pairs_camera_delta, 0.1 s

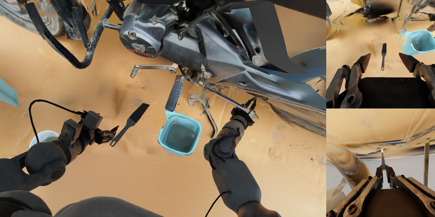R 355 -33 1191, 56 -62 55, -80 -57 18, 10. L -184 41 1019, 36 -32 88, 85 50 -17, 79. Camera 1214, 0 -33 -94

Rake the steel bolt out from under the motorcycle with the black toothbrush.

R: position x=+21 y=-27 z=+13 rotation rx=+0.5 ry=+0.0 rz=+1.1 grip=-10 | L: position x=+0 y=+0 z=+0 grip=+1
